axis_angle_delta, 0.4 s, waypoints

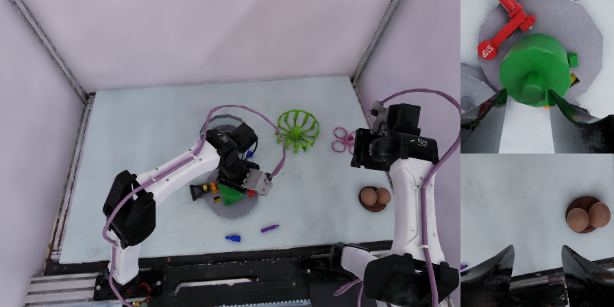R 251 -383 215, 49 -12 -86, -23 -97 0, 47. L 275 -23 107, -5 -30 -95, -83 54 -13, 42. Camera -91 5 923, 49 -2 -87, -7 -100 -1

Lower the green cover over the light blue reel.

right position: 0.0 0.0 0.0; rotation: -0.11 -0.77 0.63 0.4; gripper: 4.8
left position: -0.1 0.5 -1.5; rotation: 0.61 0.77 0.19 7.4; gripper: 4.0
